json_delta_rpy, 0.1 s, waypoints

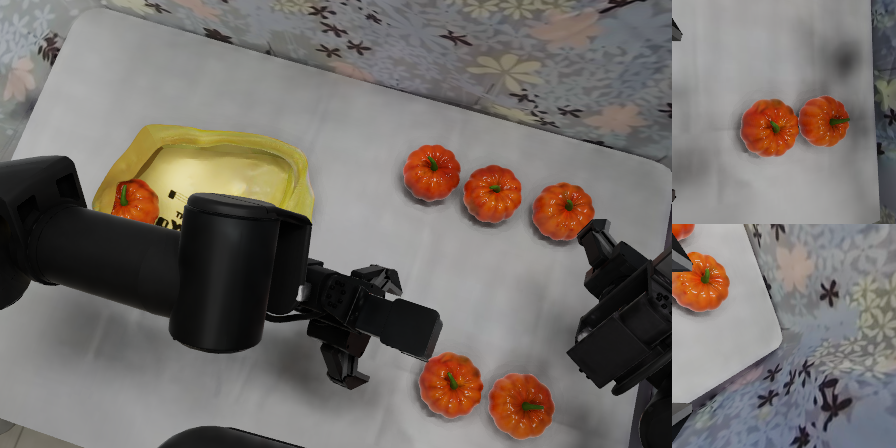R 400 -291 174, 64 -30 -71, -42 -91 0, 95. L 219 -23 128, -5 -48 -87, -100 9 0, 104. Camera 157 16 850, 25 8 -97, 29 -96 0

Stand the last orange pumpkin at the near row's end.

{"right": {"position": {"x": 0.1, "y": -0.2, "z": 0.2}, "rotation": {"roll": -0.1, "pitch": 0.0, "yaw": 0.0}, "grip": 0.90}, "left": {"position": {"x": 9.1, "y": 63.5, "z": 0.0}, "rotation": {"roll": 0.2, "pitch": 0.1, "yaw": 0.5}, "grip": 0.98}}
